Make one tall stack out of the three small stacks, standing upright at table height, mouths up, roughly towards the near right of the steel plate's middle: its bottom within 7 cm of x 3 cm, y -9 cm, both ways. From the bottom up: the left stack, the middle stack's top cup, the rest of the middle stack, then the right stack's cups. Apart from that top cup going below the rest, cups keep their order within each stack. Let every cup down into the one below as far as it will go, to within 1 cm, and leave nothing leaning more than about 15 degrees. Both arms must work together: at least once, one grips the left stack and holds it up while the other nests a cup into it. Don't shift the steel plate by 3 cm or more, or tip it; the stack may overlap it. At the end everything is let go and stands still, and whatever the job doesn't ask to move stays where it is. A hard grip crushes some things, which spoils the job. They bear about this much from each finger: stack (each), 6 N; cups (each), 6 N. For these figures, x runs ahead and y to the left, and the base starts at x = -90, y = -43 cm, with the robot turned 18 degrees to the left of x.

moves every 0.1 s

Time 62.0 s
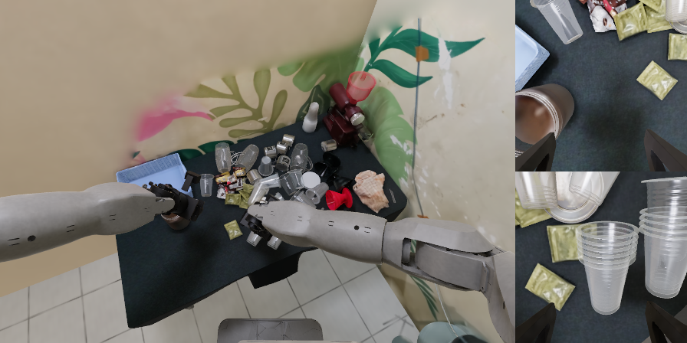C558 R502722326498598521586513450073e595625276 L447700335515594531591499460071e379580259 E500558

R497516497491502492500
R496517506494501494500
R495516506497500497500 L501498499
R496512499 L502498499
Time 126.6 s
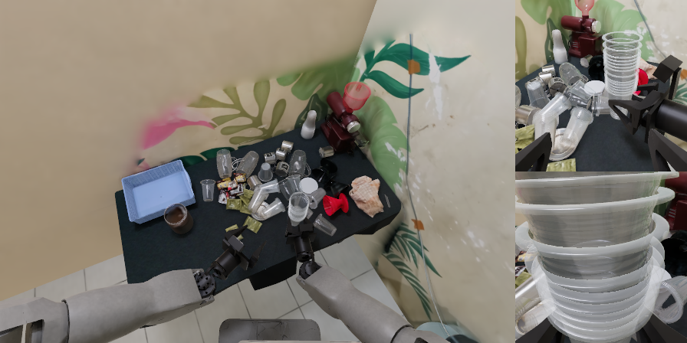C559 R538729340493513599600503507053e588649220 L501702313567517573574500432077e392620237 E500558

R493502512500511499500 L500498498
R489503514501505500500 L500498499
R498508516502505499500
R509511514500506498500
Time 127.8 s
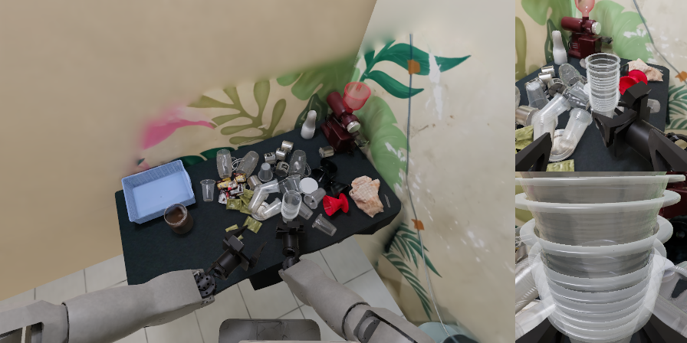C559 R533739346503512599600502497053e566648232 L502701313567517573574499432077e392621235 E500558

R508505506
R505502505 L500498501
R504499504 L500498501
R504499503
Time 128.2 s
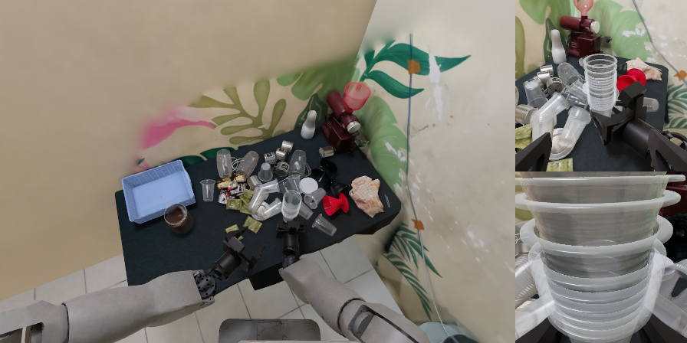C559 R534740347503512599600502496053e564648235 L502701312567517572573499432077e392621235 E500558

R505499502
R506499502
R506499502
R503500500
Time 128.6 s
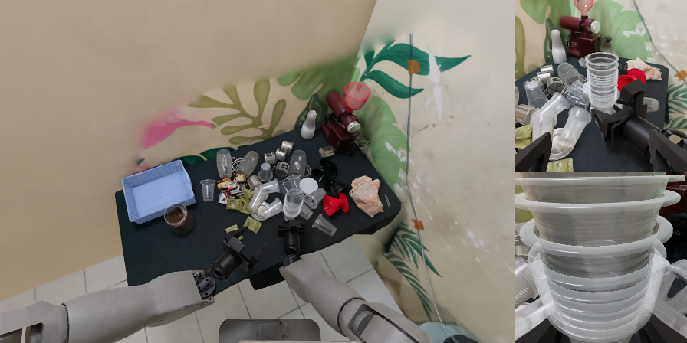C559 R535740348505512599600503494053e563647235 L502701312567517572574499432077e392621235 E500558

hold
hold
hold
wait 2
R500501501
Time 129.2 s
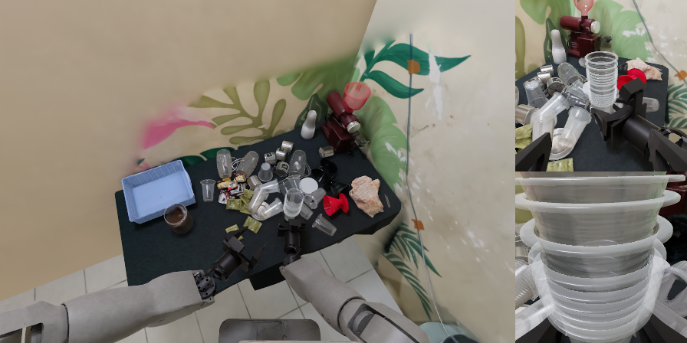C559 R535740349505512599600503495053e563647236 L502701312567517572574499432077e392621235 E500558

R500503502499501500500
R500506504
R499506508
R499501510
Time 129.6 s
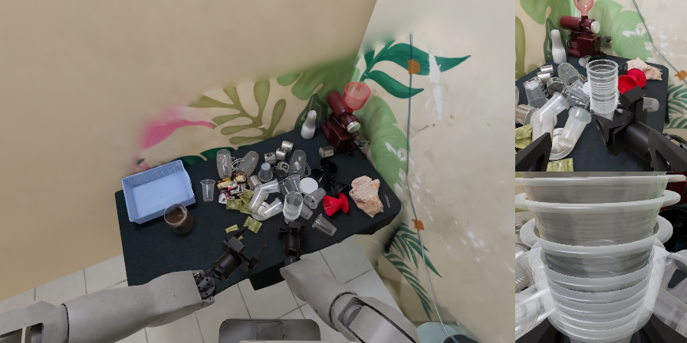C559 R536744348505514599600502495053e557646240 L502701312567517572574499432077e392621235 E500558

R497499510
R498502506
R502505504
R501505504
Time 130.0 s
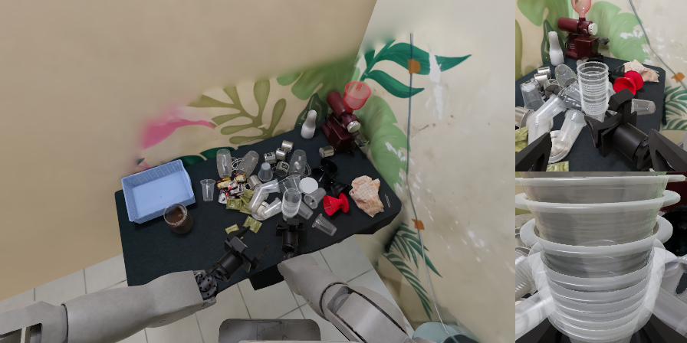C559 R534744351505513599600503494053e552643245 L503700312568517572573499432077e392621235 E500558

R503508501e499507502 L497503502
R503508500 L497502502
R503507500 L499500501
R503506500 L501498501
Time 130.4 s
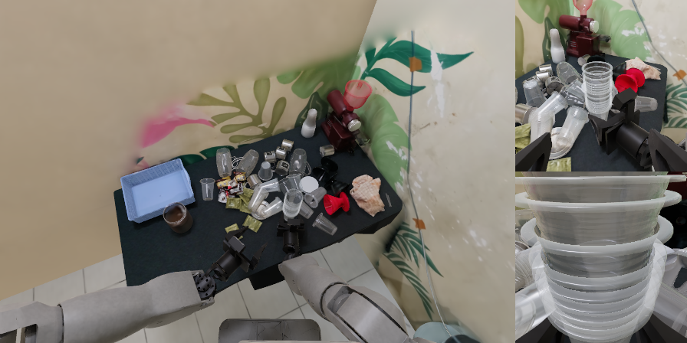C559 R533745351506513599600503493053e549644245 L500700312568517572573499431077e388621237 E500558

R501505500500500500525
R501503501500501500525
R501503500500501499516
hold
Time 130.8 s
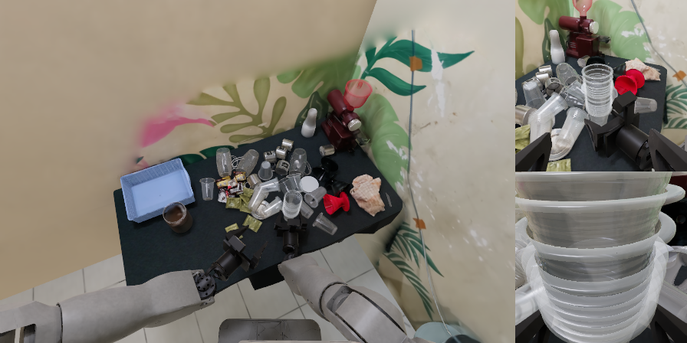C559 R533745351507513599600502493077e548644245 L500699313568517572573499431077e388620237 E500558

hold
R502501502
R502501501
R501502500
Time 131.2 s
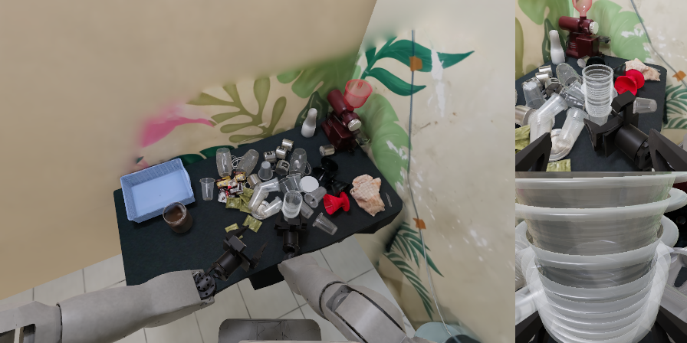C559 R533745351507513599600502493077e548644246 L500699313568517572573499431077e388620237 E500558

R500502500
R500502500
hold
hold
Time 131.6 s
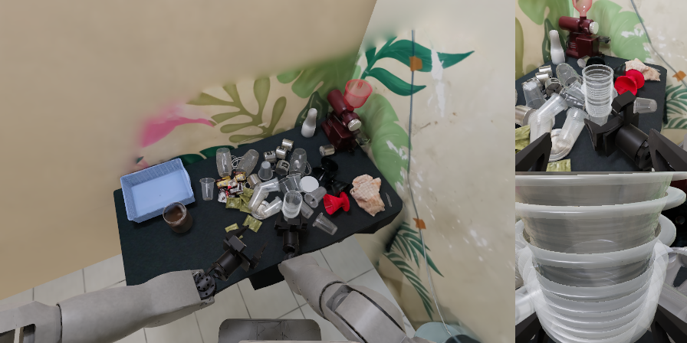C559 R533745351507513599600502493077e548644246 L500699313568517572573499431077e387620237 E500558

hold
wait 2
R500502500
hold
R501502499
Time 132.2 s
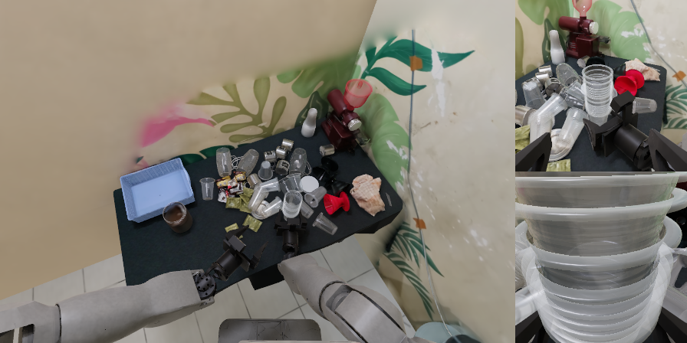C559 R528746354507513599600502493077e543645248 L495700314567517572573499432077e383622238 E500558

L499502500
hold
R502504498
R501503498
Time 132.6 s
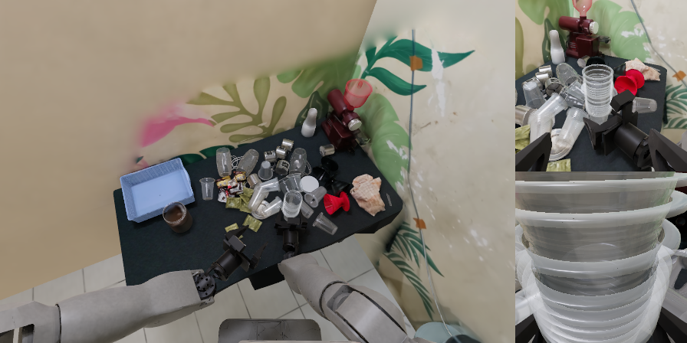C559 R528746353507513599600501493077e544645248 L495700314567517572573499432077e383622238 E500558

hold
R497499502
hold
hold
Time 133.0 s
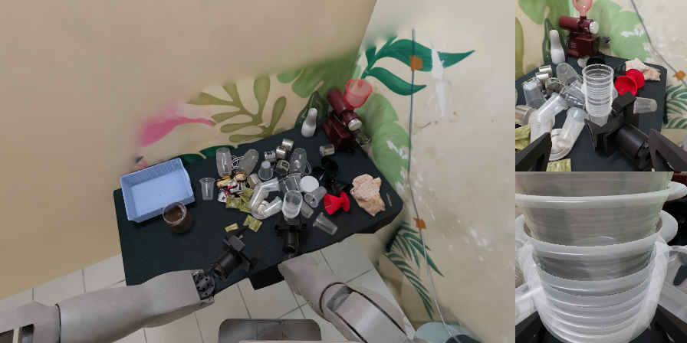C559 R528747353507513599600502493077e544646247 L495700314567517572573499432077e383621238 E500558

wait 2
Re505503496
Re505504496
R500501497e511507489
R500501493e515510483
R501502486
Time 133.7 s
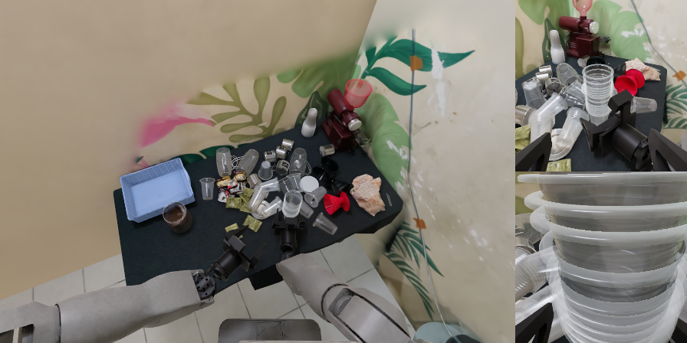C559 R526744354506511599600503494077e547647244 L495700314567517572573499432077e383621238 E500558

R507506476
R504507464
R503504458
R502493458
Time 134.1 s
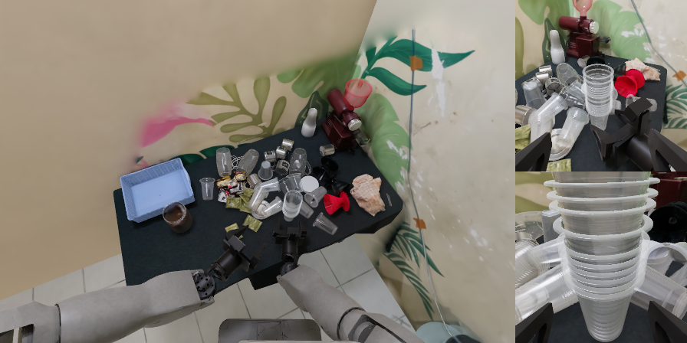C559 R526743343507512599600503492077e558651231 L495700314567517572573499432077e383621238 E500558

R502485458
R503478462
R503476464
R503481473
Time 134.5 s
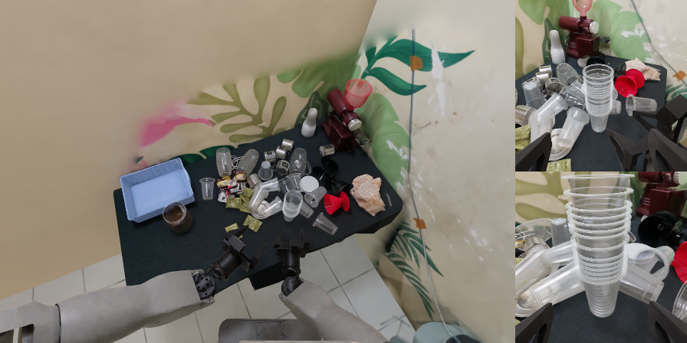C559 R526734331507512599600502492077e571653215 L495700314567517572573499432077e383621238 E500558

R502488481e512500471
R502497489e502501482
R500499495
R496504495
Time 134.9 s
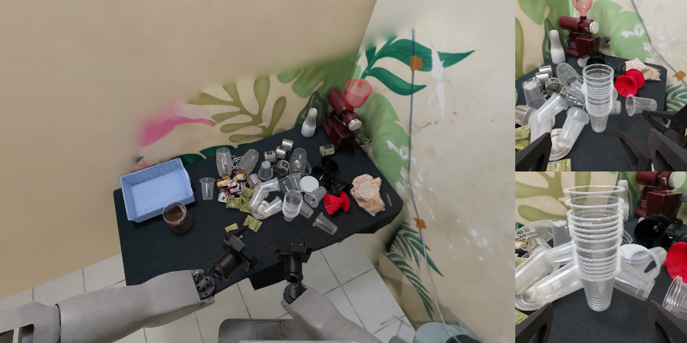C559 R527731326507513599600502493077e574653208 L495700314567517572573499432077e383621238 E500558

R499503498
R499503498
R500502499
hold
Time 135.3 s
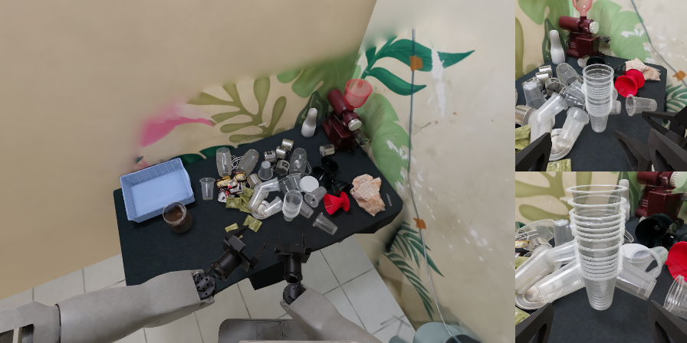C559 R526731326507513599600502493077e574653208 L495700314567517572573499432077e383621238 E500558

hold
hold
hold
hold
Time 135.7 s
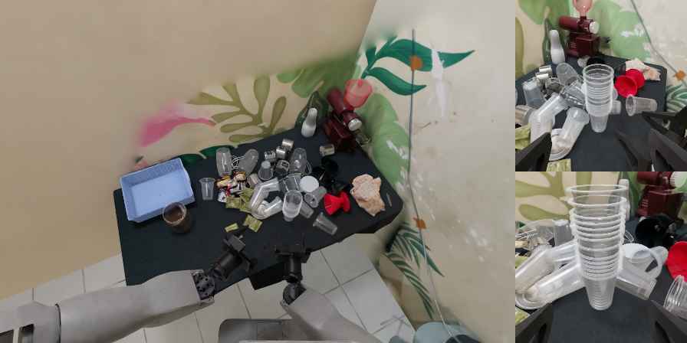C559 R526731326507513599600502493077e574653208 L495700314567517572573499432077e383621238 E500558

hold
hold
hold
hold
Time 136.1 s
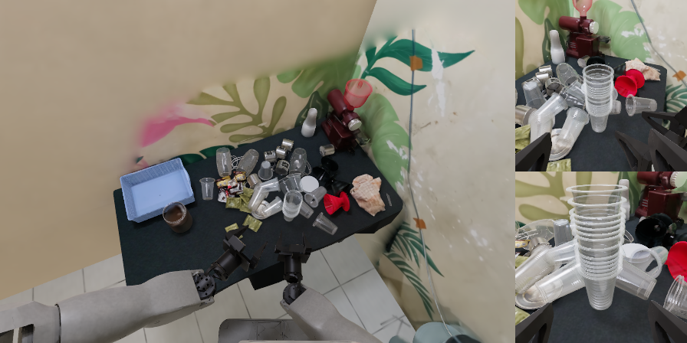C559 R526731326507513599600502493077e574653208 L495700314567517572573499432077e383621238 E500558

done
